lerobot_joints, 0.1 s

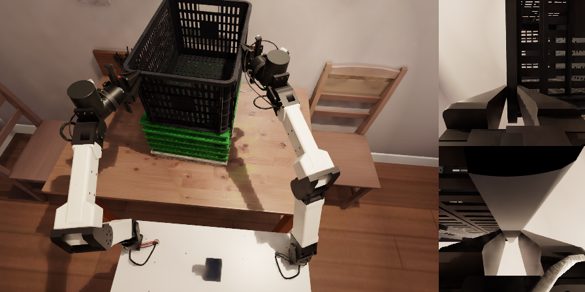R joints 24 114 130 -16 -6 90, 534 -41 498, 86 51 -1, 1 0 100, 14. L joints 9 69 83 -13 35 -91, 378 262 495, 91 -42 -1, -2 -1 -100, 14. Camera -177 -16 1004, 54 3 -84, 8 -100 2
{"right_j1.pos": 24.1, "right_j2.pos": 114.1, "right_j3.pos": 130.3, "right_j4.pos": -15.5, "right_j5.pos": -6.0, "right_j6.pos": 89.6, "right_grip.pos": 17, "left_j1.pos": 9.2, "left_j2.pos": 69.0, "left_j3.pos": 82.7, "left_j4.pos": -12.9, "left_j5.pos": 34.7, "left_j6.pos": -90.8, "left_grip.pos": 16}

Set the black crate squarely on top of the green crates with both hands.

{"right_j1.pos": 24.3, "right_j2.pos": 114.4, "right_j3.pos": 129.8, "right_j4.pos": -12.1, "right_j5.pos": -6.3, "right_j6.pos": 89.4, "right_grip.pos": 0, "left_j1.pos": 9.2, "left_j2.pos": 68.7, "left_j3.pos": 83.0, "left_j4.pos": -11.0, "left_j5.pos": 34.2, "left_j6.pos": -89.6, "left_grip.pos": 0}
